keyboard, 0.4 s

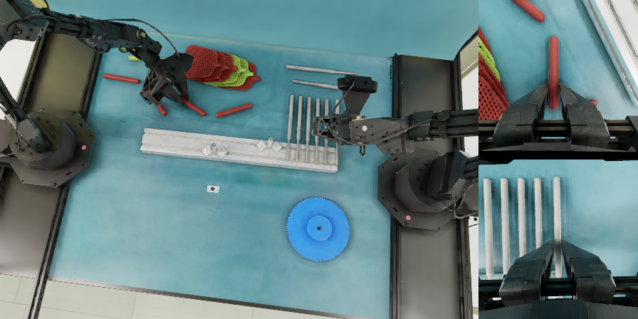R 267 858 341, 8 92 39, 99 -3 -12, 8. L -140 882 433, 45 83 -33, -55 -3 -83, 12. Camera 897, 1 96 29, 100 -1 0

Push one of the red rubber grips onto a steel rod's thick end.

R> a11 r65 s13 i2 q13 x8 L> r72 s9 q7 x12
